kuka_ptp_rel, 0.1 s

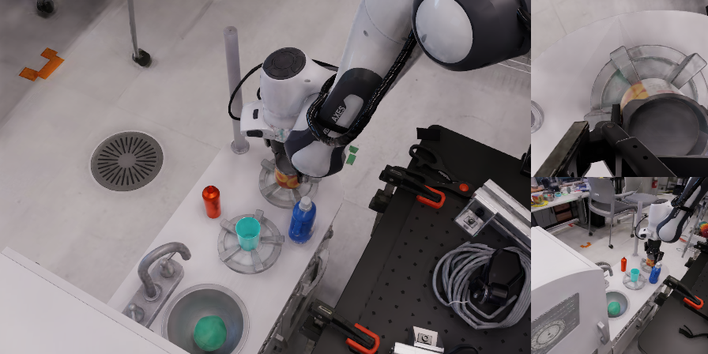R joints -22 70 4 -93 -31 161 -64, 570 -172 53, -3 -9 -100, -96 30 0, 65. Camera 270 412 1059, 28 -45 -85, -85 -53 0

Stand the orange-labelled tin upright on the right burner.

PTP_REL {A1 -0.09, A2 0.02, A3 0.12, A4 0.02, A5 -0.24, A6 -0.04, A7 0.16}
GRIP(25.6)
